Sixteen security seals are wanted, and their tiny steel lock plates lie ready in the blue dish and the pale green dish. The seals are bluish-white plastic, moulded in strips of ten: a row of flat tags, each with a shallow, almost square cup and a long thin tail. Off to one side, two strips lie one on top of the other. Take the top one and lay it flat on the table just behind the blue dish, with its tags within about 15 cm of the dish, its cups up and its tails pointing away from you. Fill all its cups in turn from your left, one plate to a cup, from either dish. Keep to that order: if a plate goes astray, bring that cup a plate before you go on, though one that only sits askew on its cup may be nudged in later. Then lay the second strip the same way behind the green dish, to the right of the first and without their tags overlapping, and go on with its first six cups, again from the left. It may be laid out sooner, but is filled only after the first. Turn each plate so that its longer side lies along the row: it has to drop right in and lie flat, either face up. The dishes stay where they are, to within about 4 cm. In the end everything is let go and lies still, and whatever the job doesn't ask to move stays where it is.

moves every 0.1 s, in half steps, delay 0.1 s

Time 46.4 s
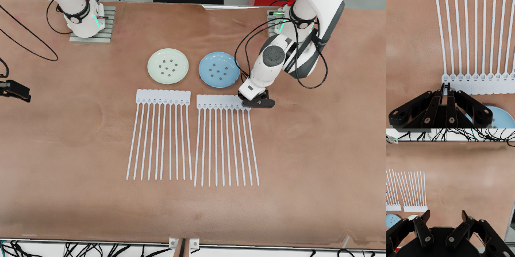C572 R377657321500600509400500504089e369590434 L567749364501600499400501503012e610595426

L498512476504494502500
L496504480
L494498482
L494490482
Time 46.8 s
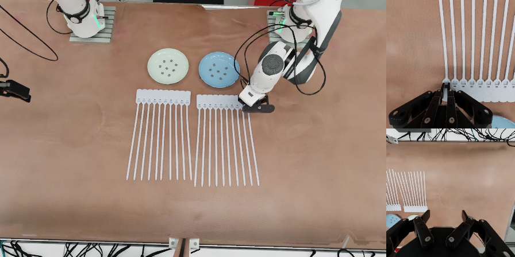C572 R377657321500600509400500504089e369590434 L568754362502600502400502501012e609598422

L496486482
L496484484
L496482484
L496482484
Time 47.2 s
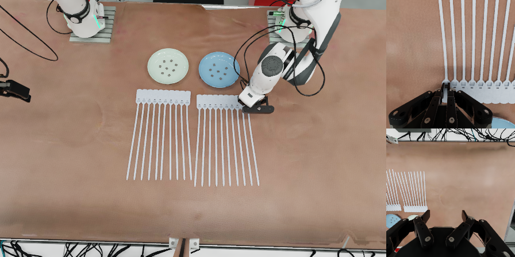C572 R377657321500600509400500504089e369590434 L568755362502600502400502501012e609599421

L498484486
L498488494
L500490502
L500492506
